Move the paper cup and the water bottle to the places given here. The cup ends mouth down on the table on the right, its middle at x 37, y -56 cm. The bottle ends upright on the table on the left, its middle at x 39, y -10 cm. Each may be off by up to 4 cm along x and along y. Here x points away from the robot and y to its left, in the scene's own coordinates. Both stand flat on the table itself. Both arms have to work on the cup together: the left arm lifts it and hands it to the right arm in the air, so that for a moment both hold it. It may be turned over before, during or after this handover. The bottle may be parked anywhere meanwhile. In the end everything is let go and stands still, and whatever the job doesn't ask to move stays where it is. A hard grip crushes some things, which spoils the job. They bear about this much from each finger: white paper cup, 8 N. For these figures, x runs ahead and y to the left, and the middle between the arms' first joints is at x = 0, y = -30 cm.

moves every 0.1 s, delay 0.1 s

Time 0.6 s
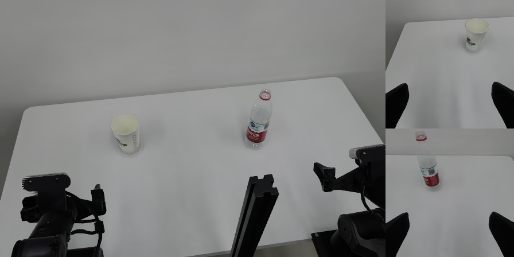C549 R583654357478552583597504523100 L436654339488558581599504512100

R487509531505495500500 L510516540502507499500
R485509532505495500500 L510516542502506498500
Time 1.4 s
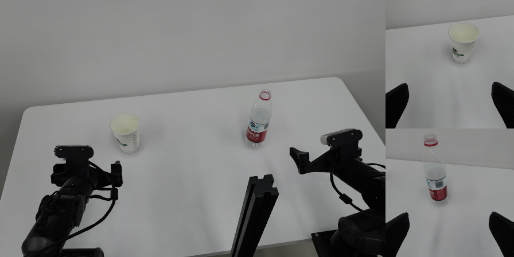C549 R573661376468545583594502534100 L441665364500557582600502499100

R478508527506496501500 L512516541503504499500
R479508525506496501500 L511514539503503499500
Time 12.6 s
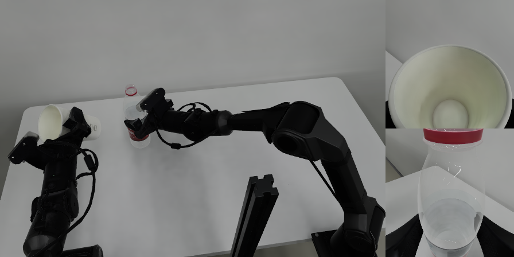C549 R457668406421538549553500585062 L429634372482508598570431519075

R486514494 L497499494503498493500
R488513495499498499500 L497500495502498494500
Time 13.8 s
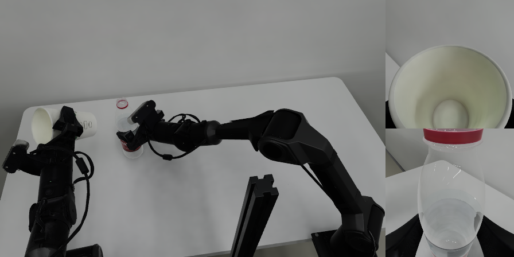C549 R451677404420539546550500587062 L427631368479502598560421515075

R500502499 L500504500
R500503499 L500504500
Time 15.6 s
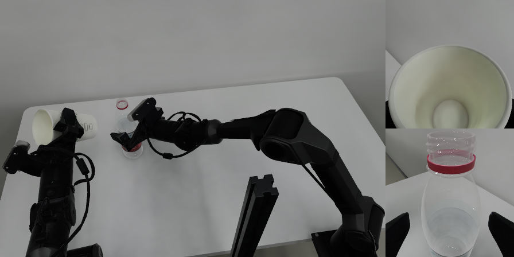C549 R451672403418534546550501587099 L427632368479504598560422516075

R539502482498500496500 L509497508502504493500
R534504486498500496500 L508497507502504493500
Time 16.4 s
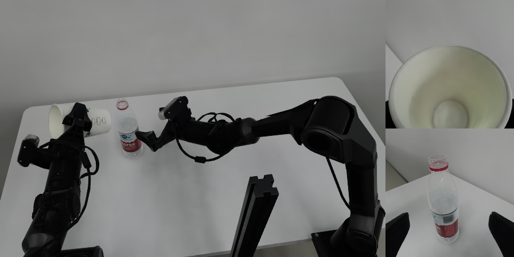C549 R472662396418531549553508584099 L434634374490506599548413510075

R544504504491505505500 L521493515503506484500
R546503503491506506500 L523493517502506484500
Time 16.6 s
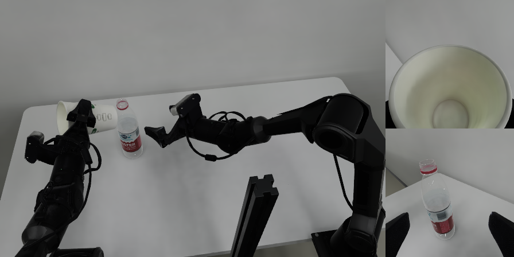C549 R478660397419529551556513582099 L438633376494506600541409508075

R541504502491505505500 L521493515502506485500
R542503500490505506500 L523494516502506484500
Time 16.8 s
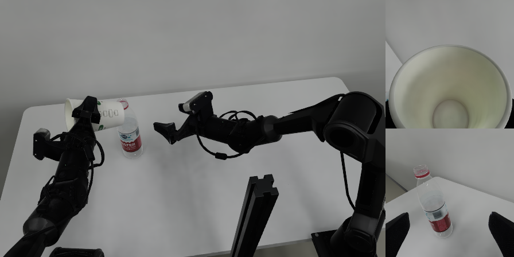C549 R485658398419526552558520579099 L441634379498507600534406507075

R543502498490505507500 L526495517501507482500
R538504497491504506500 L524495515501506485500
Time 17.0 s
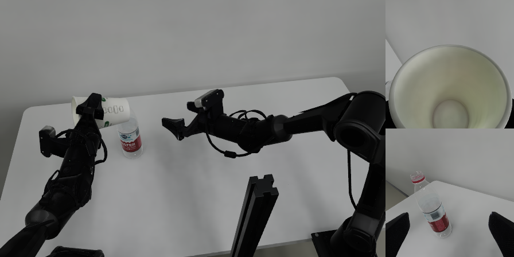C549 R491656398419523554558527577099 L445634381502507600526404506075

R538502495490504507500 L527495515501505484500
R540499493489503508500 L531496517500506482500
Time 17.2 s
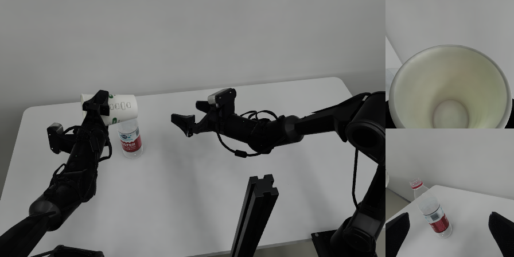C549 R496653398419520555559534574099 L449634383506507600518402506075

R533502494490503506500 L525496514500504485500
R532501492490502507500 L528496514500505484500
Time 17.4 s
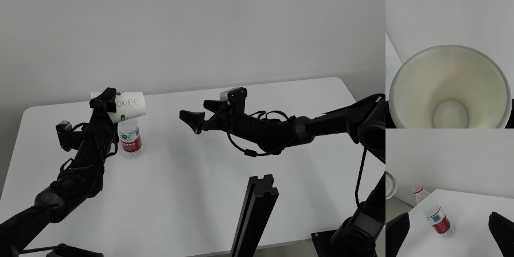C549 R503649397419516556557543570099 L455635387511508599508401508075

R534499489490502508500 L534499515499505483500
R529502490491502506500 L529496513500504485500
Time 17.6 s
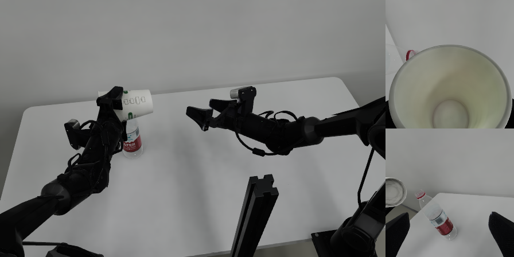C549 R506647396419513557556547569099 L458636388514509599503400509075

R528500489490501506500 L531497513500504484500
R529498488490501507500 L535498513499504483500
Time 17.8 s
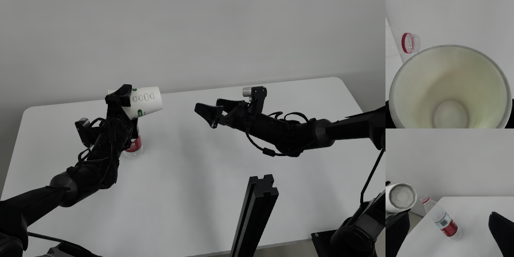C549 R510644395419510557553554566099 L464637390517509598495401510075

R527500488490501506500 L534498511499504485500
R524500488491501506500 L535498510499504484500
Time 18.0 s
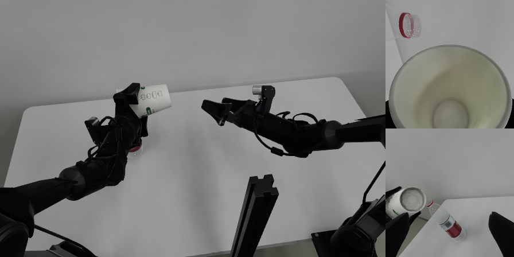C549 R514641393418506557549559563099 L469637392520509598487401511075

R523500488491500505500 L538499509498504484500
R522502489491500504500 L538499508498504484500
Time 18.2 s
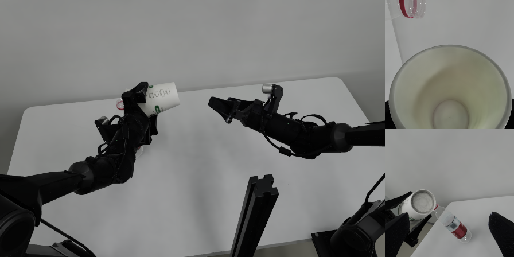C549 R517638392418503558546564561099 L475638394523509597480403513075

R520503489492500503500 L540499507498503484500
R518506489493500503500 L541500505498503484500
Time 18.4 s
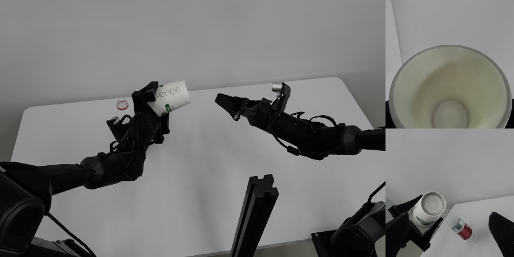C549 R521635390418500557542569559099 L481639395526508596473405516075

R517507491493501502500 L541500504498503484500
R512511494494501500500 L528498503499502489500
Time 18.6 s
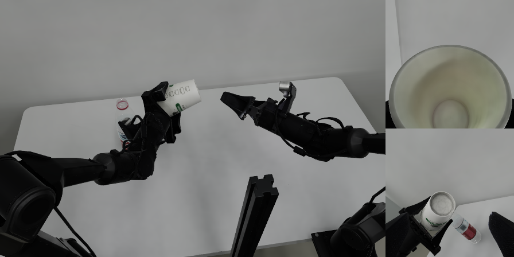C549 R523633388418498557539571558099 L488640396529508595466408518075

R510513495494501498500 L524497501500502490500
R509514496495501497500 L522497500500501491500
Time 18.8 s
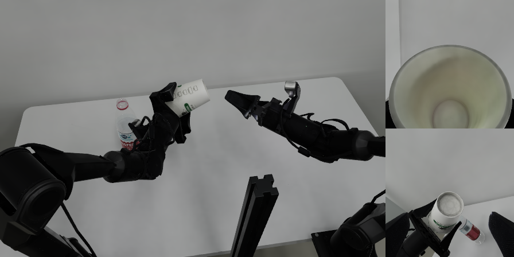C549 R524631387418496558537573557099 L493641396531507595461410520075

R509515497495501497500 L522497500499501491500
R508517498495501496500 L519497500499501492500
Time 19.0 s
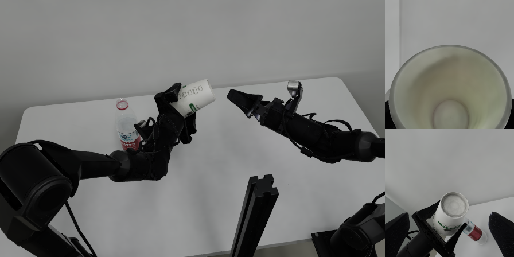C549 R525630387418495557535574557099 L496641396532507595458412520075

R507518498494501496500 L516497500500501494500
R506518498495501496500 L513496500500501495500
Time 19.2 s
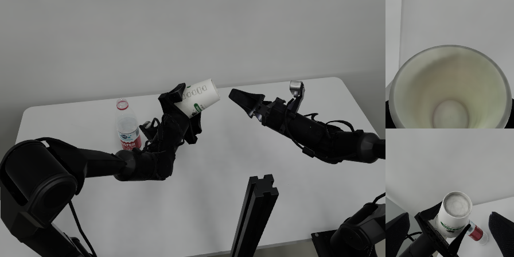C549 R526629386418494557534575557099 L499642396533507594455413522075

R506519499495501496500 L512496500500501495500
R506519500495501495500 L512495499500500495500
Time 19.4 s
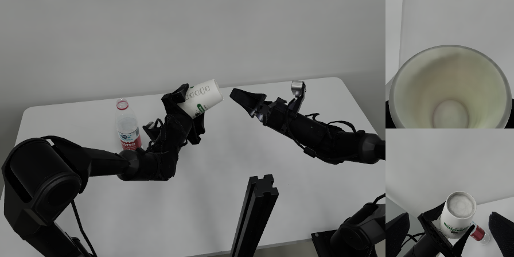C549 R526629386418494557534576556099 L501642396533506594454414522075

R506518500495501495500 L512496499500500495500
R505518499496501495500 L512496499500500495500
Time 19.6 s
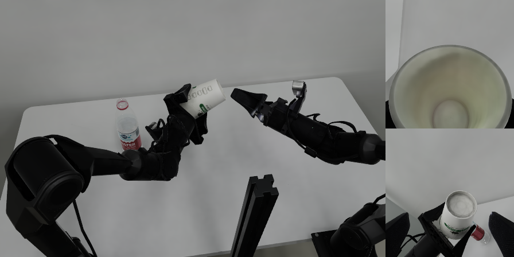C549 R527629386418493557533576556099 L502642396534506594452415523075

R505519500496501495500 L508496500500500496500
R505520500495502495500 L505495500501500497500
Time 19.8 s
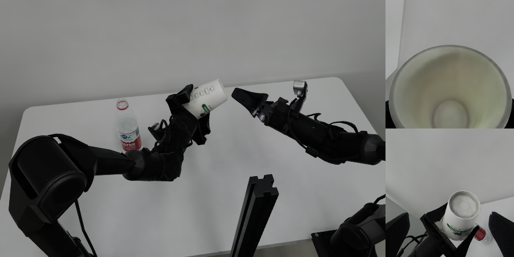C549 R527628385418493557533576556099 L504642396534506594451416523075

R504520501495502495500 L503495500
R504520501496501495500 L503495500
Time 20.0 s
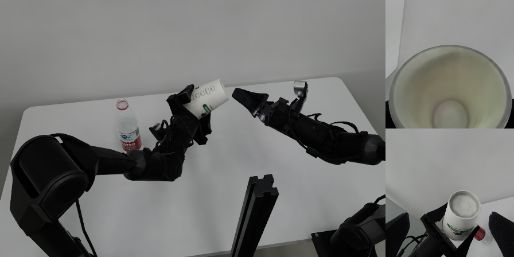C549 R527628385418493557533576556099 L504642396534506594450416523075

R504521501496501494500 L503495499
R503521501495501494500 L503495499
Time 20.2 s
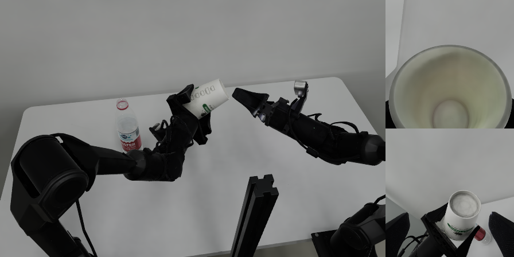C549 R527629385418493558533576556099 L504642396534506594450416523075

R502518501496501495500 L502496500
R502513501497501496500 L501497500
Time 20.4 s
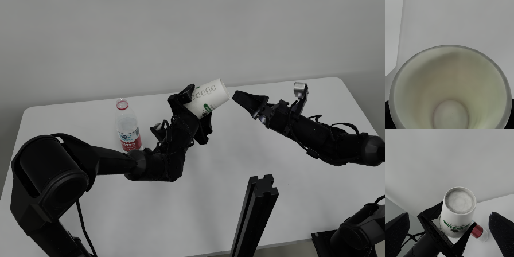C549 R528630385418496558535576554099 L505642396534505594450417523075

R501508501
R500504501
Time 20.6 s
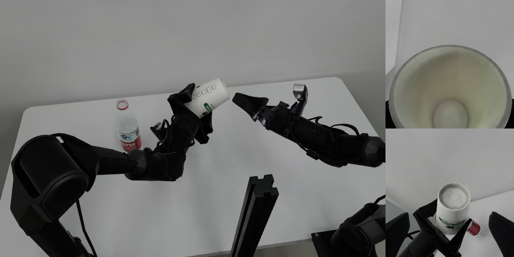C549 R528632385419498558536577553099 L505641396534504594449417522075

R500502501
hold
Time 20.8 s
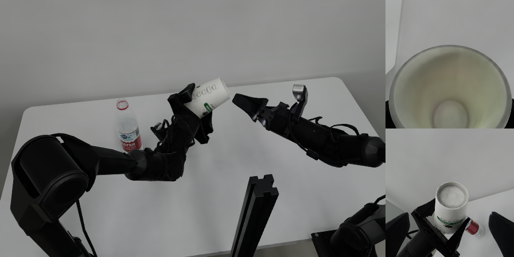C549 R528633385419499558537577553099 L505641396534504594449417522075

hold
hold
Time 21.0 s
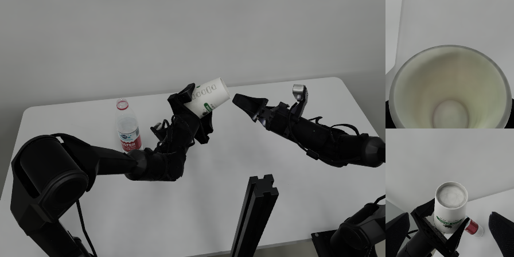C549 R528633385419499558537576553099 L505641396534504594449417522075

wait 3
R492501504500500501500
R484503509500501502500
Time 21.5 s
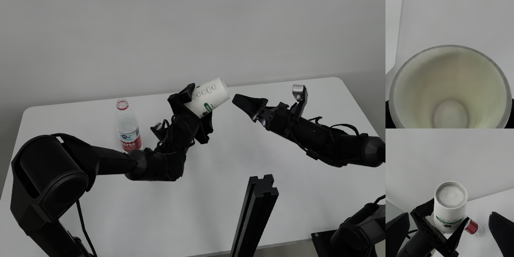C549 R528634386419500558537577552099 L505641396534504594449417522075

R476501514501501503500
R475495516502501504500
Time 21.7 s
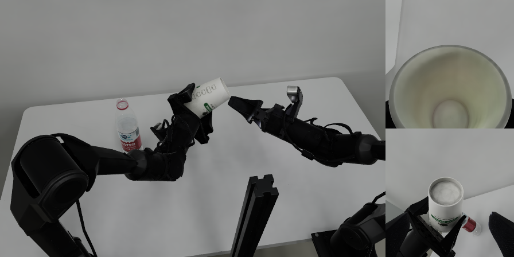C549 R525636387419502558538577551099 L505641396534504594449417522075

R478491516503501504500
R481491513503501504500
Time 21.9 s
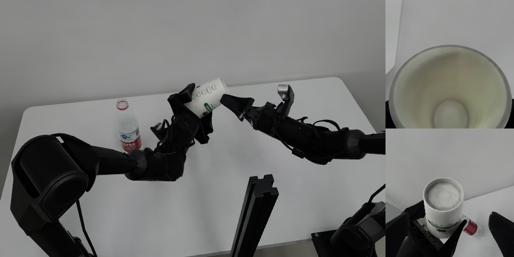C549 R521637390419501559538577551099 L505641396534504594449417522075

R485491510503500504500
R488491508502500503500
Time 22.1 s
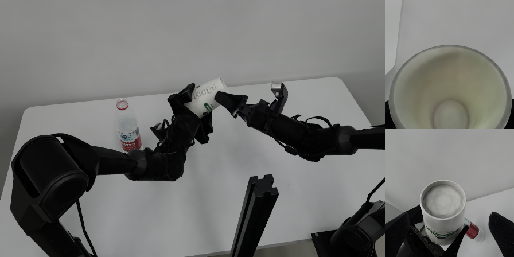C549 R518637392419500559537577551099 L505641396534504594449417522075

R490491507502500503500
R490491506502500503500
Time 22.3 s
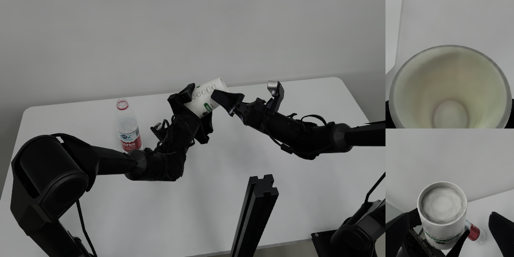C549 R517637393419500559537578551099 L505641396534504594449417522075

R491492506
R491492506502501502500
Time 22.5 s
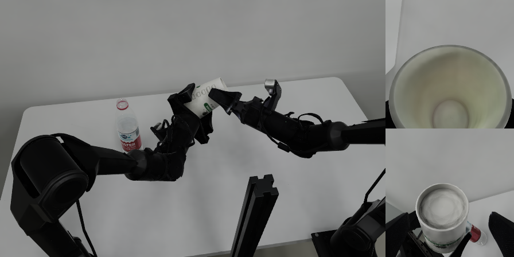C549 R515637394419500558537578551099 L505641396534504594449417522075

R492491505502501502500
R494492504
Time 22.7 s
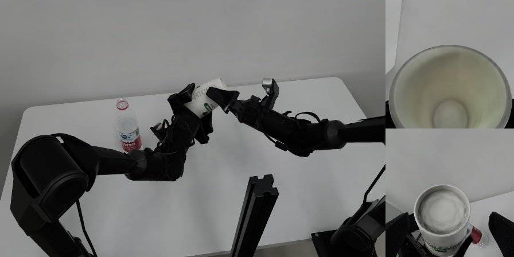C549 R514636395419499559536578551099 L505641396534504594449417522075

R497493502
R498494501
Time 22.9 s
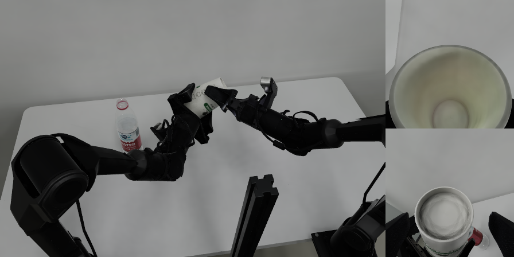C549 R513636395419499559536578551099 L505641396534504594449417522075

R498494501
R498495501
R499495501
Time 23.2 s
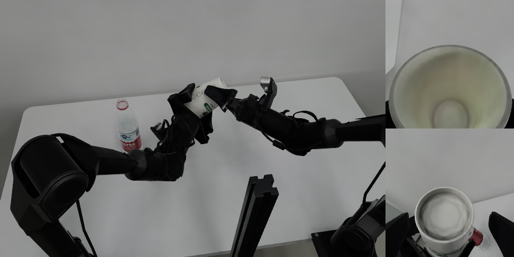C549 R513636395419498559536578552099 L505641396534504594449417522075

R499496501
R499497500
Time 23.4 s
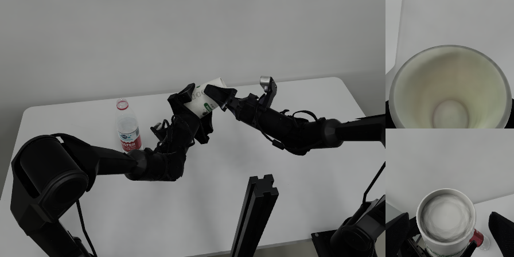C549 R513635395419498559536578552099 L505641396534504594449417522075

R500498500
hold
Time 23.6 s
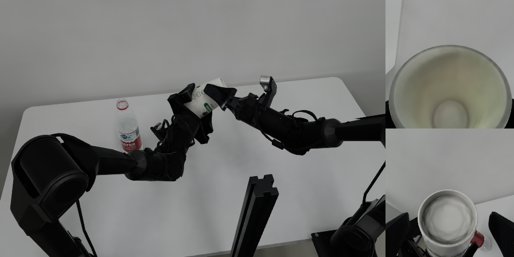C549 R513635396419497559536578552099 L505641396534504594449417522075

hold
R500499500500500500463
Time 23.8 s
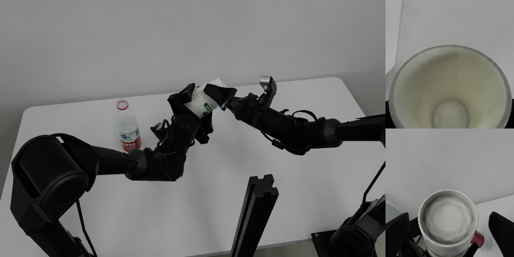C549 R513635396419497559536578552099 L505641396534504594449417522075

R500499500500500500463
R500500500500500500476
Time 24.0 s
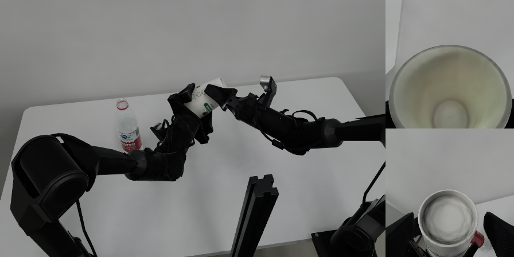C549 R513635396419497559536578552077 L505641396534505594449417522075

R500500500500500500495
hold
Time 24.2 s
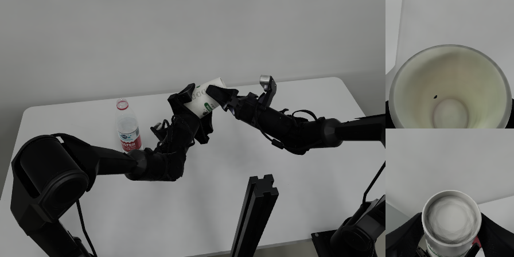C549 R513634396419497559535578552064 L505641396534505594449417522075

hold
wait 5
L498500497500500500525
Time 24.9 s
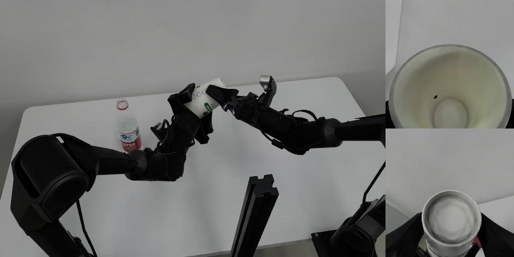C549 R513634396419497559535578552064 L505641396534505594449417522075

L497500494500500500525
L493500481500500500514
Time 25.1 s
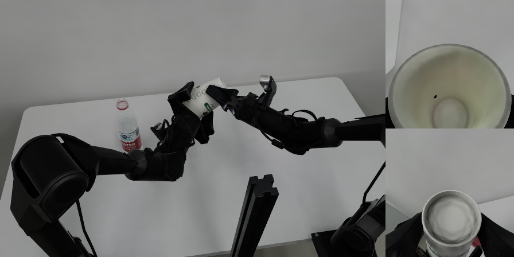C549 R513634396419497559536578552064 L505641396534504594449417522092

L488501469
R502501501 L483502461
